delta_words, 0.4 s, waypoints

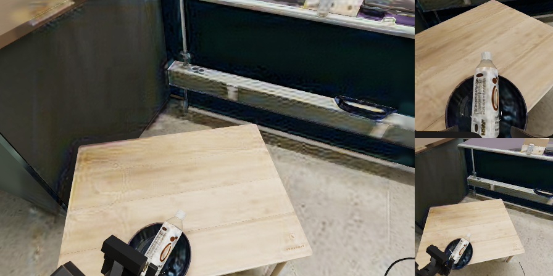R -155 697 161, 35 58 73, 88 7 -47, 74. Camera 856, 2 76 65, 100 -3 0

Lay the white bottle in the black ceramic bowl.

R right 3 up 1 away 1 cw 1 close 1
